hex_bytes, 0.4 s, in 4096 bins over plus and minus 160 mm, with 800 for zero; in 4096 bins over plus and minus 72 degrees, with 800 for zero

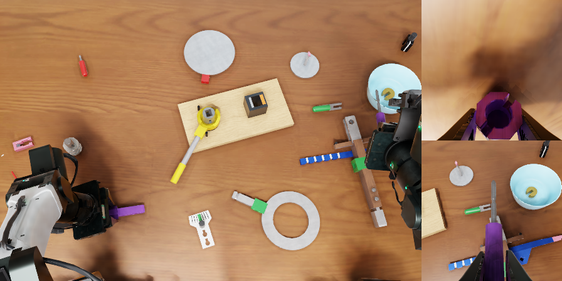R 302 678 259, 6 68 73, 100 1 -9, 14. L -210 875 147, 35 93 7, -19 0 98, 29. Camera 898, 0 94 33, 100 0 0

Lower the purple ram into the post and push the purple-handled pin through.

70944899B9609B68BBFFF71D8C37087BA7C5944FFF
